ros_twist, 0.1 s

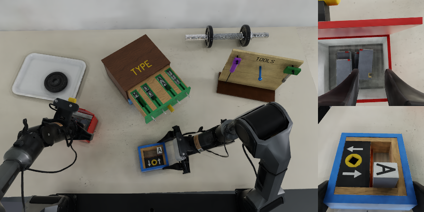R 162 -31 20, -14 81 -57, 99 16 0, 88. L 254 260 93, 41 -13 -90, -35 -94 -2, 31. Camera -1 -4 865, 38 -2 -92, -3 -100 1

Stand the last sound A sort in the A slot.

right_twist: {linear: {x: -0.005, y: 0.004, z: 0.000}, angular: {x: -0.02, y: 0.00, z: 0.03}}
right_gripper: {position: 0.076}
left_twist: {linear: {x: -0.046, y: -0.113, z: 0.010}, angular: {x: 0.13, y: -0.23, z: -0.61}}
left_gripper: {position: 0.030}
